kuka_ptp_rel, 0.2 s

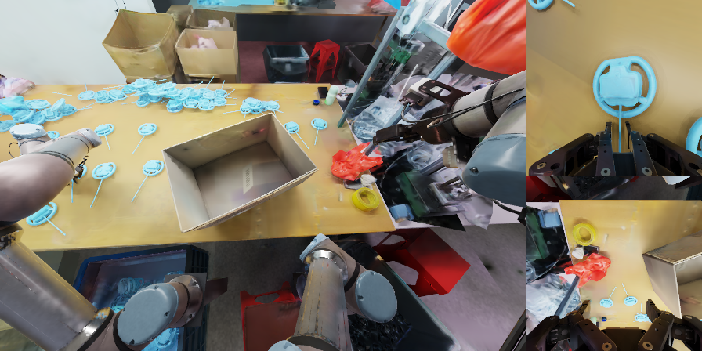R joints 45 -127 110 -95 -70 -41, 372 -361 433, 50 -2 -87, 0 100 -2, 88. L joints 126 -40 66 -119 -70 189, 511 947 23, -17 30 -94, 45 -82 -35, 23. Camera 75 18 755, 51 -5 -86, -5 -100 3

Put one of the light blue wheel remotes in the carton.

L: GRIP(23.6)
